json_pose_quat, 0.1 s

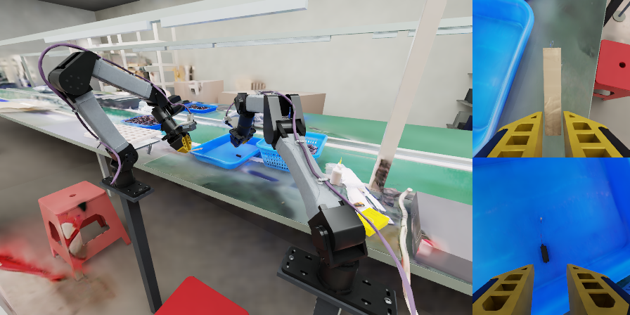R 422 118 79, 37 40 -84, 90 -37 22, 29. L 209 236 98, 14 -58 -80, -97 -25 1, 15. Camera -337 -324 397, 78 47 -40, 52 -86 0
{"right": {"position": [0.422, 0.118, 0.079], "rotation": [0.058, -0.780, -0.557, -0.279], "gripper": 0.029}, "left": {"position": [0.209, 0.236, 0.098], "rotation": [0.197, 0.749, -0.581, 0.248], "gripper": 0.015}}

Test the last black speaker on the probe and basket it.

{"right": {"position": [0.421, 0.116, 0.076], "rotation": [0.059, -0.780, -0.560, -0.274], "gripper": 0.030}, "left": {"gripper": 0.000}}
